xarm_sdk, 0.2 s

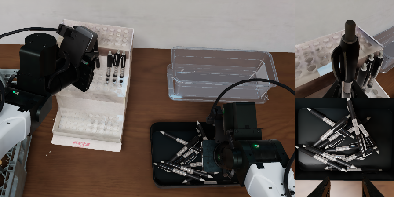R 307 -242 158, 40 0 -91, 2 -100 1, 33. L 509 43 267, 76 -55 -34, -59 -81 -2, 9. Camera 2 -7 879, 53 -10 -84, -4 -100 9
right.set_servo_cartesian([306.7, -242.5, 158.0, 179.6, -23.9, 1.4])
right.set_gripper_position(294)
left.set_servo_cartesian([509.3, 42.6, 266.9, -176.3, -70.0, -39.5])
left.set_gripper_position(85)

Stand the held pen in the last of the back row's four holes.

right.set_servo_cartesian([306.6, -242.2, 157.9, 179.7, -23.9, 1.4])
right.set_gripper_position(304)
left.set_servo_cartesian([512.3, 35.9, 262.9, -175.2, -70.0, -40.4])
left.set_gripper_position(0)
